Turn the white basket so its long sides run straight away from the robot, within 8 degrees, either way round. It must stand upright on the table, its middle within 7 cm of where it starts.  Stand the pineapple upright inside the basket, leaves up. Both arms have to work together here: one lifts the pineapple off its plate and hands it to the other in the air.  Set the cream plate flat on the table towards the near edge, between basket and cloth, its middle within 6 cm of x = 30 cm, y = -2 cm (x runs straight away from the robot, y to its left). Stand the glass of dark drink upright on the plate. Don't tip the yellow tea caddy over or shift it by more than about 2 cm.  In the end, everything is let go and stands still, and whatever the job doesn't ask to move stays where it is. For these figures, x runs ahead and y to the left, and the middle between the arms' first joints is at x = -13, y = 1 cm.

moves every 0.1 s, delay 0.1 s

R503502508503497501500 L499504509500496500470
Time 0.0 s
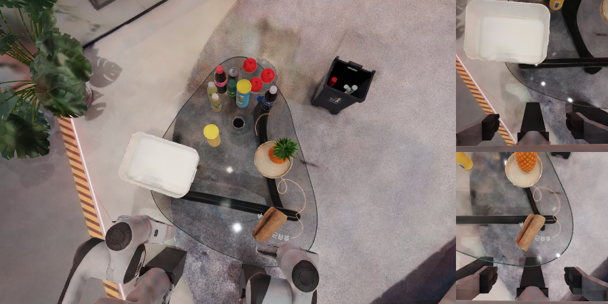C580 R546733200500600501598500482079e526649086 L424735220499600498598501481079e403649110

R506505516505495502500 L499508518500492500470
R509509524507493503500 L499513528500489500486
R510510527507492503500 L500514531500488500508
R510508530509491503500 L499513531500487500500
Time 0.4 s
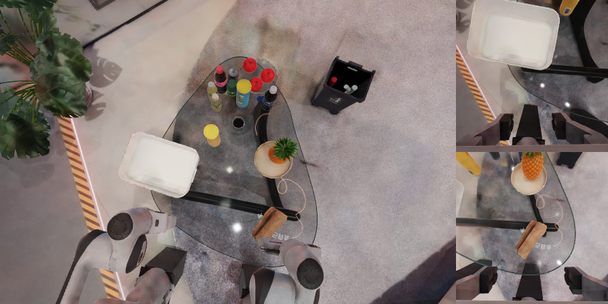C580 R549736208497599510600504492079e528647092 L424740229499600498600501496049e406645120

R510508529509491504500 L499513531500487500500
R510509529509491504500 L499513532500487500500
R511510529508491504500 L499513533500487500500
R511509530509491504500 L499513532500486500500
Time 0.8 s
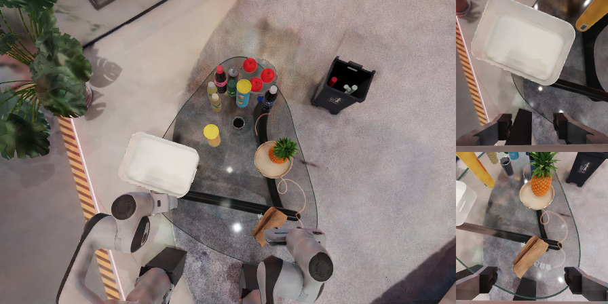C580 R554739220490597521599509506079e534644102 L423745242500600498599501516049e409643136

R510509530509491504500 L499513532500486500500
R510509530509491503500 L500514531500487500500
R510509530509491503500 L499514532500487500500
R511509530509491504500 L499514532500487500500
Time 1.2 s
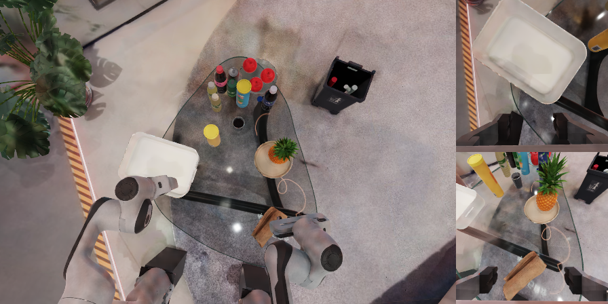C580 R558742231483593532597511520079e538643114 L422751254500600498594500535049e410643151

R511509529509491504500 L499514532500487501500
R511508530509491504500 L499514532500487501500
R511509530509491503500 L499514533500487500500
R511509530509490503500 L498514533500487500500
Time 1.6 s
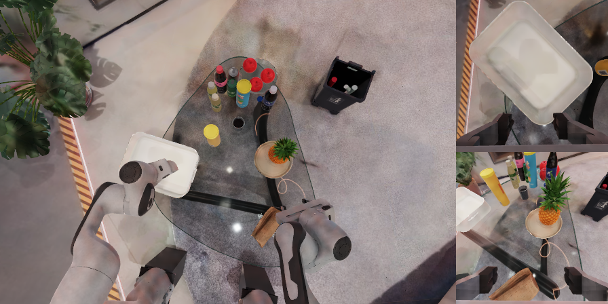C580 R562746243474588540593512535079e540643128 L421756267500600499585501553049e411646165

R511509530509490504500 L498514532500486500500
R511508530509491504500 L499514532500487500500
R512509530509491504500 L499513532501487501500
R511509529509491503500 L499514532500487501500
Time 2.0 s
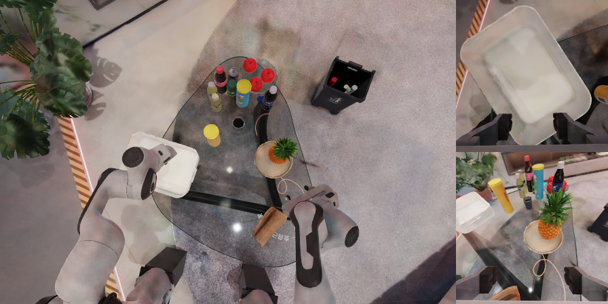C580 R566749255464581546587511549079e538647144 L420762280500600499572500569049e411651178

R512508530509491504500 L499514532500487500500
R512508529509491503500 L498514532500487500500
R511509530509491503500 L498513532500486500500
R511509529509491503500 L499514532500486500500
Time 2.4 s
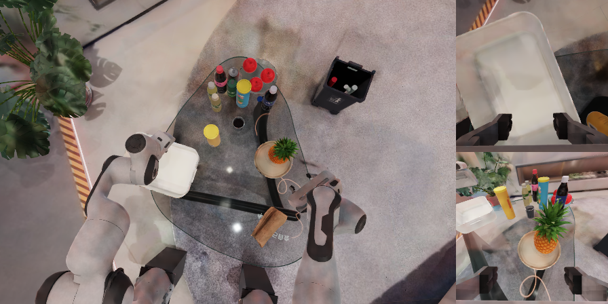C580 R571753267452572551578507563079e538653159 L419768294500600500555500584049e412659191

R510509529509491504500 L500514532500487500500
R507505518505495503500 L500509519500493500500
R506504515504496502500 L500507516499494500500
R504502514504496501500 L500505516500492500500
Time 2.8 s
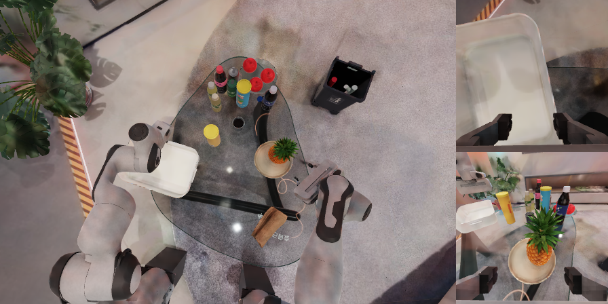C580 R573755274446566552572505569079e540659167 L419772302500600500545500589049e413665198

R505504514504496502500 L499507518500493500500
R506507511503496501500 L501509515500495500500
R503503510503497501500 L501505512499495500500
R503501509503498501500 L500503510499496500500
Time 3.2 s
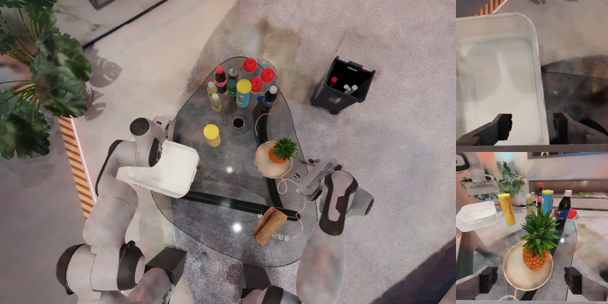C580 R575756279442563552569503573079e542662171 L418774308500600501537499593049e413669202

R503503507503498501500 L500504508499497500500
R503503506 L500504507500497500500
R502502506501499501500 L500503506500497500500
R502502506501498501500 L501503506500497500500
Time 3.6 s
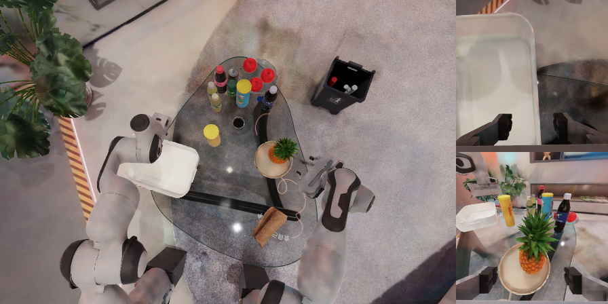C580 R576757281441561553567501574079e544665173 L418776311500600500533500595049e414672204

R503502506502498501500 L501504506500497500500
R504502507503498501500 L500504508500497500500
R502502505 L500503505
R501502502 L500501502
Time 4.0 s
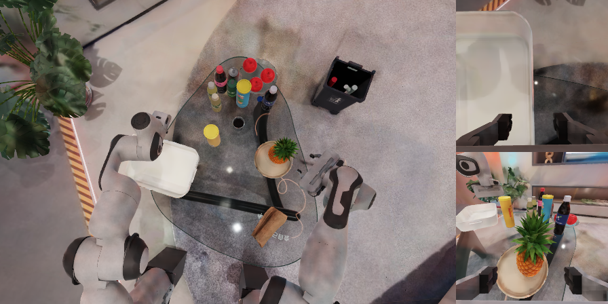C580 R577758283438559553565500576079e545666175 L418777313500600500529500596049e414674205

hold
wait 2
R494505506503500503500 L501507500
R489509510505500506500 L502514499
R485515515507500509500 L502521499
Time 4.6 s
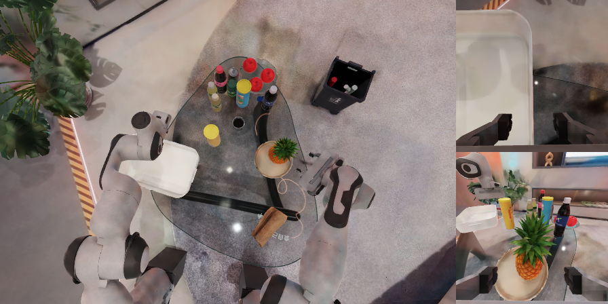C580 R574759285436554555565500576079e546668177 L418779313500600500529500596049e414675206

R484516516508500510500 L501522500500499500500
R483514518508500508500 L501519500
R482514517506500506500 L500517501
R488507512503500503500 L501511501
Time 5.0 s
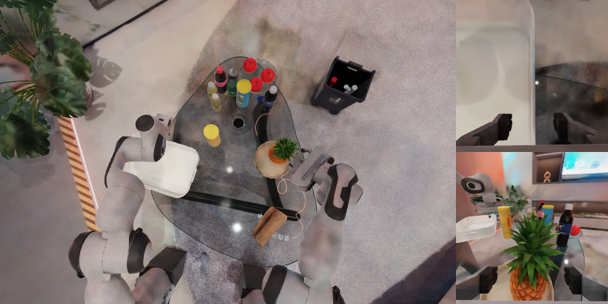C580 R567765292430540559565500576079e548674181 L419787312500600499528500596049e415678208

R491506510 L500510501
R493505509501500501500 L500508501
R491506509 L500508501
R491507508 L501508502
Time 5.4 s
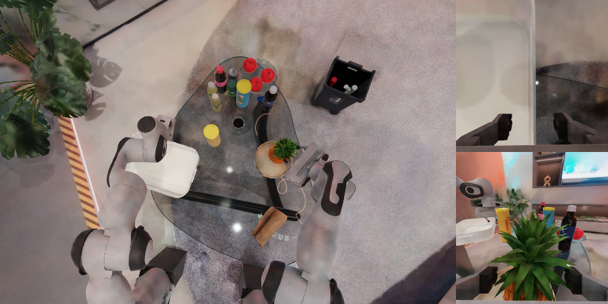C580 R563768295429537560564500576079e547677183 L419790312500600499528500596049e415680210

R495504506 L501506501
R495502505 L501505501
R495504505 L500506501
R496503505 L500506501
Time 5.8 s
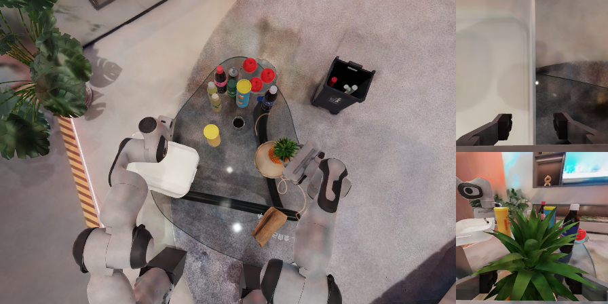C580 R561769297429537560564500576079e547678185 L419792312500600499528500596049e415681210

R496502504 L500505501
R496503504 L500505501
R496504504 L500506501
R495504505 L500507501
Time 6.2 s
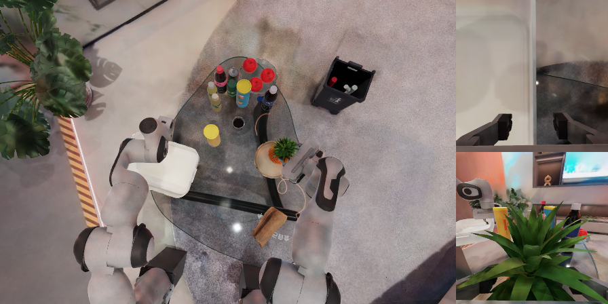C580 R559769299429537560565500576079e546679185 L419794312500600499528501596049e415682211

R497503504 L500505502
R499501502 L500502502
hold
hold
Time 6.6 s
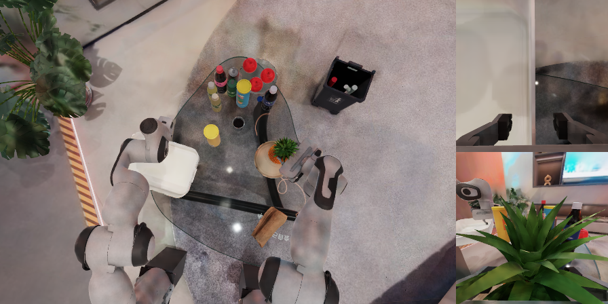C580 R559770300429538560565500576079e546680186 L419795313500600500528500596049e415683211

hold
hold
hold
hold
R500500500500500500460 L500500500500499500460
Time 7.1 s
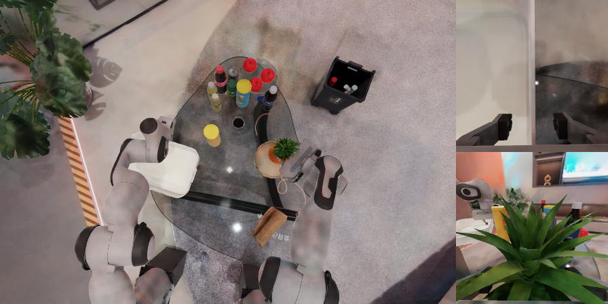C580 R559770300429538560565500576079e546680186 L419795313500600500528500596049e415683211

R500500500500500500460 L500500500500499500460
R500500500500500500460 L500500500500500500467
R500500500500500500460 L500500500500500500488
R500500500500500500460
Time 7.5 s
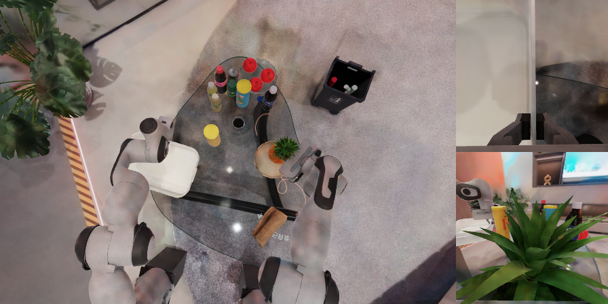C580 R559770300429538560565500576045e546680186 L419795313500600500528500596005e415683211

R500500500500500500460
hold
R500493500 L507499497500505500496
R500486500 L513499494500511500496
R497480498 L519499489500515500496
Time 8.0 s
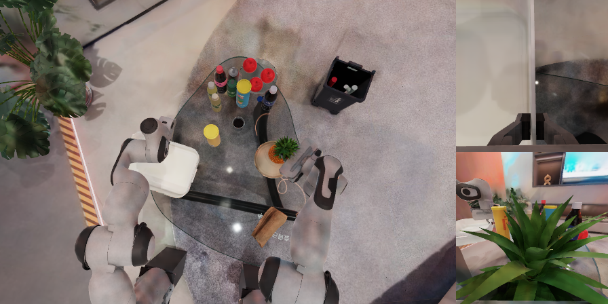C580 R559768300429537560565500576045e546679185 L421795312500600499535500594004e416682211

R493481495 L519499487501516501496
R486487491 L518499486501518500496
R482490489 L518499486501518500496
R477493486 L517499485500518500496
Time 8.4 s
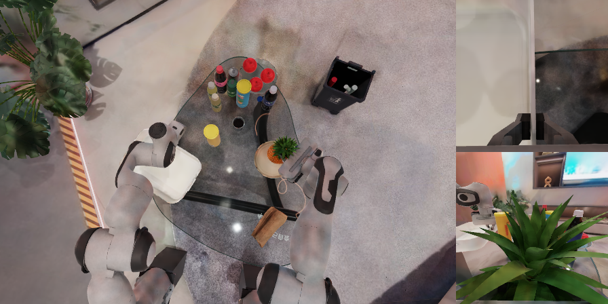C580 R553762297429538560564500576045e543673181 L430795306500600500560500580004e417679209

R474494485 L517499484500518500496
R473496484 L516499483500518500496
R473495485 L515500482501518500496
R474495485 L514500481501518500496
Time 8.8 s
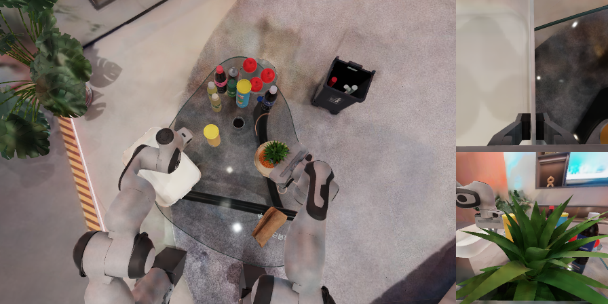C580 R543761292429538560565500576045e539667177 L436795300500600499577500564004e418676206

R473495484 L514499480501517500496
R473496484 L512499479500517500496
R473495484 L510499479500518500496
R474495485 L509499478500518500496
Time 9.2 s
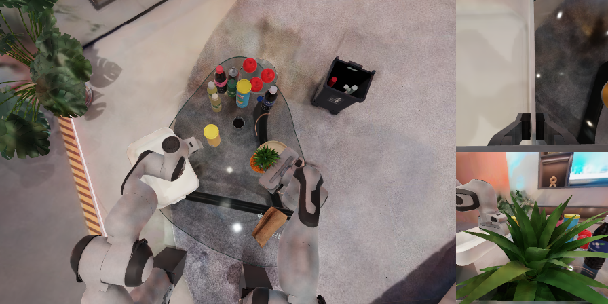C580 R532759286429538560565500576045e536662172 L442795292500600499591500542004e418672203

R474495485 L509499478501518500496
R474495485 L508500477501518500496
R474495485 L506500477500518499496
R484497490 L502499486500510499496
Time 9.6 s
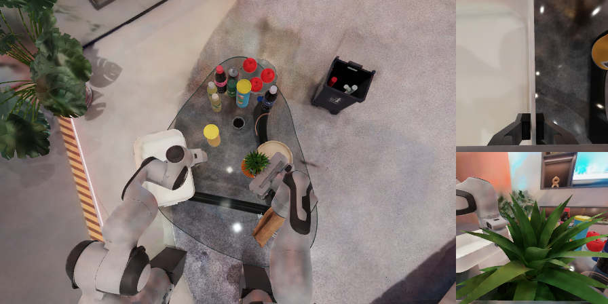C580 R521758280429538560565500576045e533658167 L446795283500600500599500517005e418668200

R488497492 L501499486500510500496
R489497493 L502500484500513500496
R488497493 L503499485500511500496
R489497494 L501499488501508500496
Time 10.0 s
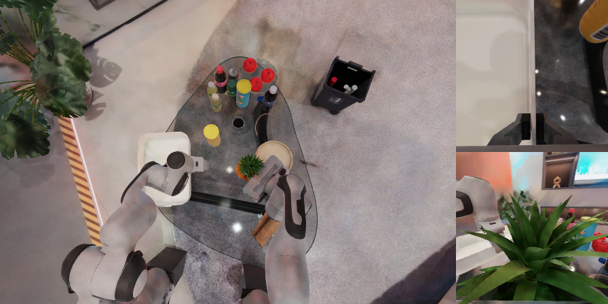C580 R516757277429538560565500576045e532656165 L447795278500600499600500502004e417666198

R493498496 L500500490501509500496
R494498495 L501500490500507500496
R493498495 L499499491500506500496
R493497496 L499500492500506500496
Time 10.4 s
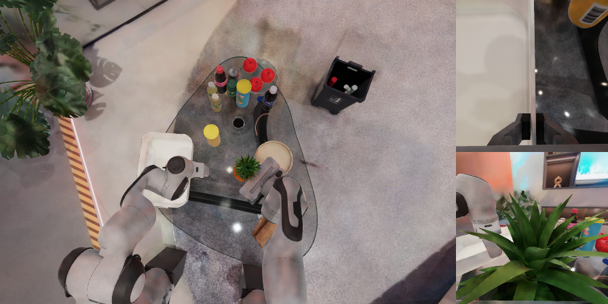C580 R514757276429538560565500576045e531655163 L447795275500600500600500492004e416664196

R495498497 L500500492500505500496
R495498497 L500500493500504500496
R494498496 L500500493500505500496
R493497495 L500500492500506500496
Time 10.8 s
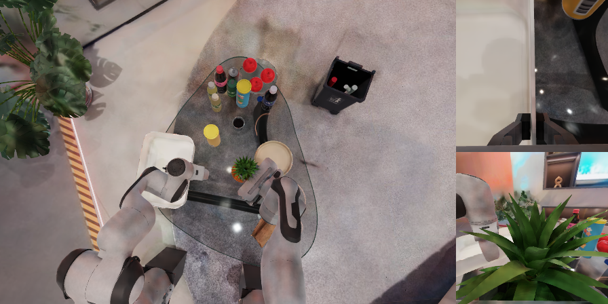C580 R512757275429538560565500576045e531655162 L447795272500600499599500485004e416663196

R495498497 L500500495500504500496
R499498499 L500500498
hold
hold
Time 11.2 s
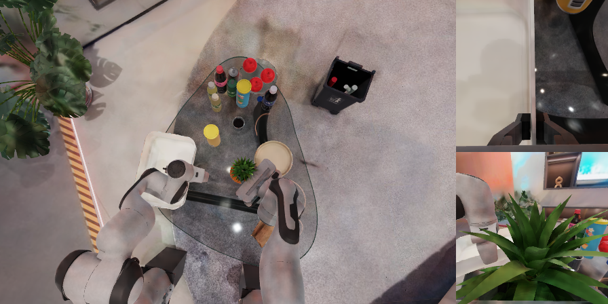C580 R511756274429538560565500576044e530654162 L447795271500600499598500482007e416663195

L500500499500500500535
L500500499500500500535
L500494499500500500530
L500488499501500500508
L501476499500499500500
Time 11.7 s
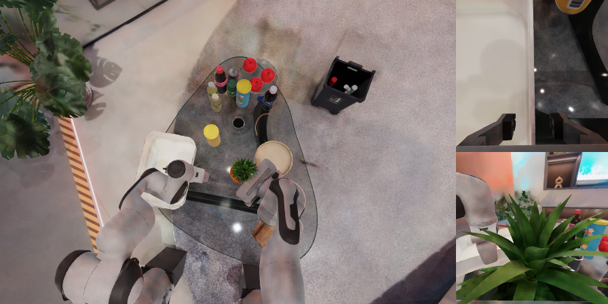C580 R511756274429538560565500576044e530654161 L447793271500600500598500482040e415661193

L502469498500498500500
L507465499499494500540
L511466499500491500540
L517469498499489500526
